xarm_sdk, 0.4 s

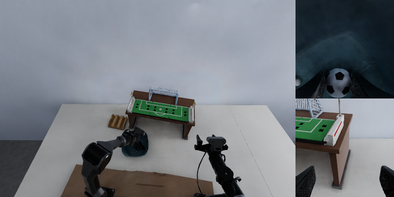R 282 -269 270, 93 7 -36, 7 -100 -1, 80. L 315 128 24, 25 -12 -96, -45 -89 -1, 34. Camera -93 33 987, 66 4 -75, 7 -100 1
right.set_servo_cartesian([282.0, -269.4, 269.7, -179.2, -69.1, 3.5])
right.set_gripper_position(679)
left.set_servo_cartesian([315.1, 127.7, 24.5, -179.5, -16.1, -27.0])
left.set_gripper_position(288)

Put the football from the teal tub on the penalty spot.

right.set_servo_cartesian([282.1, -270.3, 273.6, -180.0, -69.9, 4.0])
right.set_gripper_position(686)
left.set_servo_cartesian([313.2, 127.9, 38.7, -179.4, -15.3, -27.2])
left.set_gripper_position(0)
